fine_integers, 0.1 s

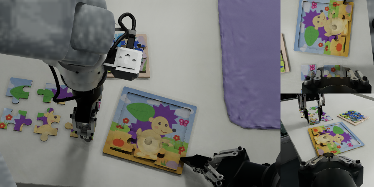R 376 -2 13, 50 65 -57, 80 -60 0, 0. L 443 167 14, -2 -7 -100, -98 20 0, 48. Camera 6 195 851, 52 -13 -85, -7 -99 11
37575,-152,1254,-22132,-10971,-11529,0,44287,16668,1435,19493,-23886,650,4756

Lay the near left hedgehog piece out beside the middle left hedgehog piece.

37484,-226,1064,-22194,-10989,-11437,0,44005,15764,3123,19408,-24098,456,4649
